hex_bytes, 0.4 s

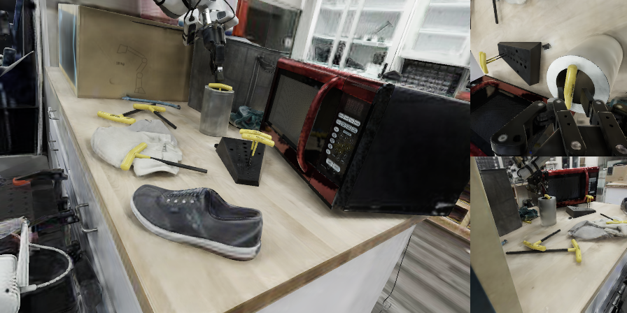R -32 121 952, 28 84 -47, -14 52 84, 28. Camera 305, 7 38 92, 98 -18 0

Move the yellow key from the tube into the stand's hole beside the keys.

7FF804804800800800AEA
